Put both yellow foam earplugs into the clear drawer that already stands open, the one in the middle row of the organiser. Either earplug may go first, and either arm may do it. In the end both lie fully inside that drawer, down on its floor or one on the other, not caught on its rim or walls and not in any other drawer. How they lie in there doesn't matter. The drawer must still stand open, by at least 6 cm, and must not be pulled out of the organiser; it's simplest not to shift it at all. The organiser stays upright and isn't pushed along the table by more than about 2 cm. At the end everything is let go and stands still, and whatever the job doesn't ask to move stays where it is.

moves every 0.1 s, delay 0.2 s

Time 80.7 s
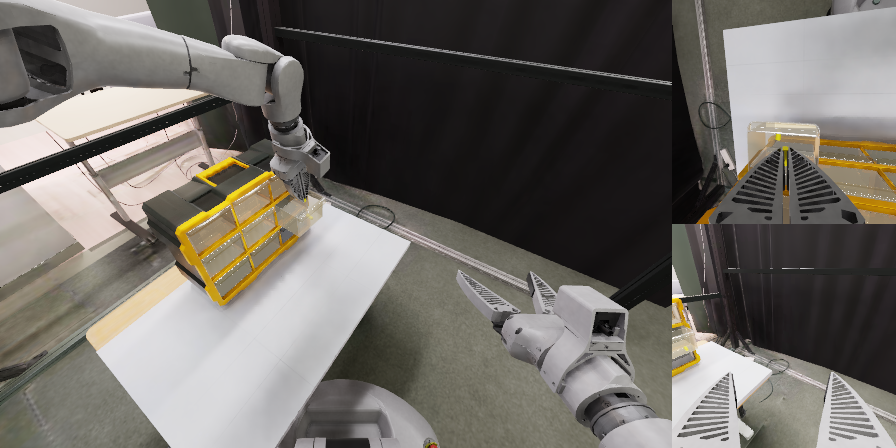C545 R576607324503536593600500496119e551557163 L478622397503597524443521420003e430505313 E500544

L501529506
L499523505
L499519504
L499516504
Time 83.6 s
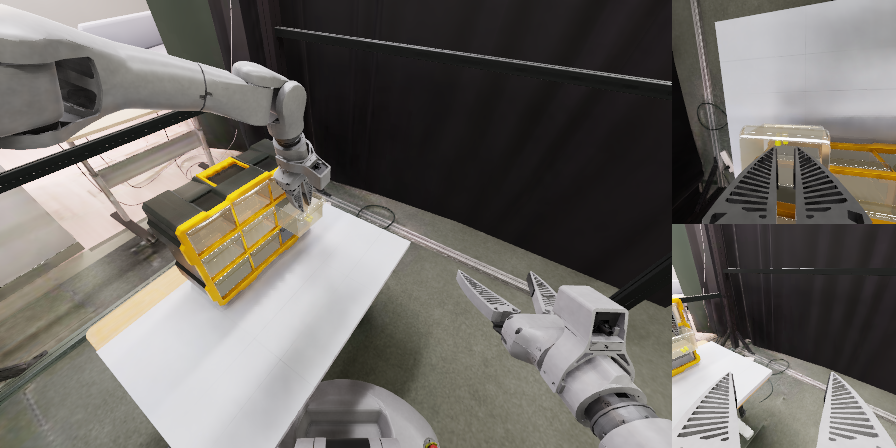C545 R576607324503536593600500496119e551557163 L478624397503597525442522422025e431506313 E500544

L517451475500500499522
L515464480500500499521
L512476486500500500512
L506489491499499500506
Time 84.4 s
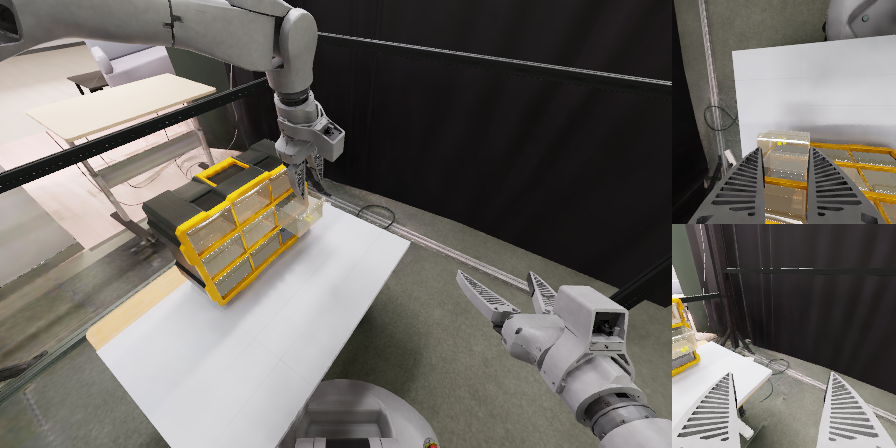C545 R576607324503536593600500496119e551557163 L485604386502597525442522421059e427492308 E500544

hold
L501500498
hold
hold
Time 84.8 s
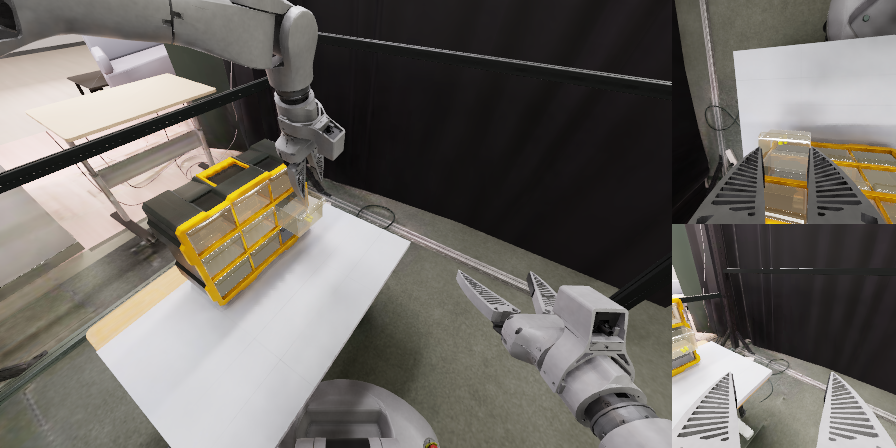C545 R576607324503536593600500496119e551557163 L485604386503597525443522421059e427492308 E500544

hold
hold
hold
hold
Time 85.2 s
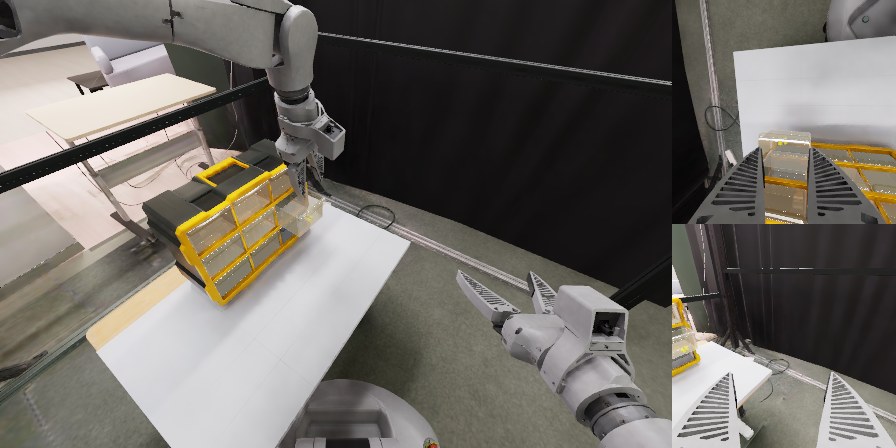C545 R576607324503536593600500496119e551557163 L485603386503597524443522421059e427492308 E500544

hold
hold
hold
hold
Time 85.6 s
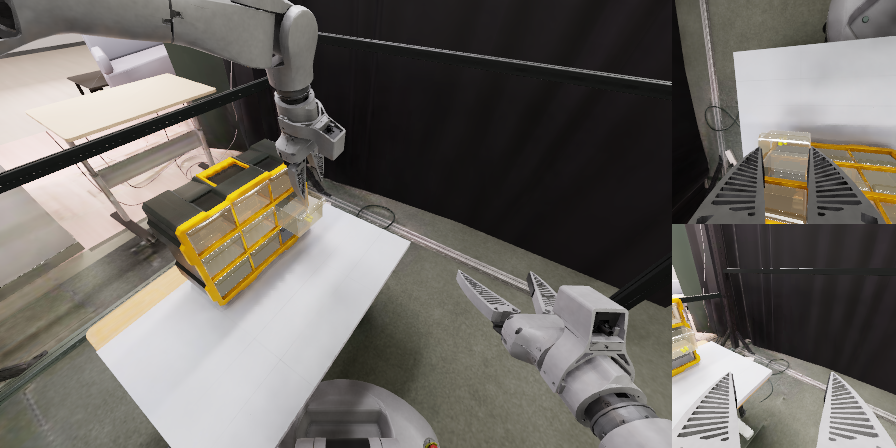C545 R576607324503536593600500496119e551557163 L485603386503597524443522421059e427492308 E500544

hold
hold
hold
hold
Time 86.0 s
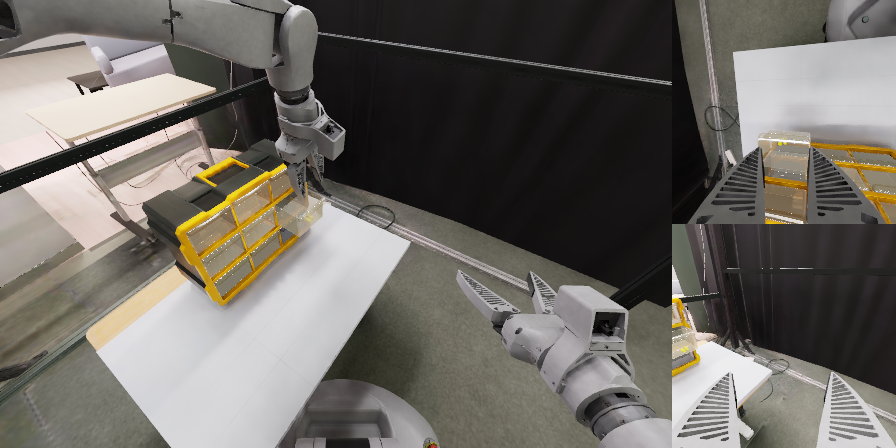C545 R576607324503536593600500496119e551557163 L485604386503597524443522421059e427492308 E500544

done
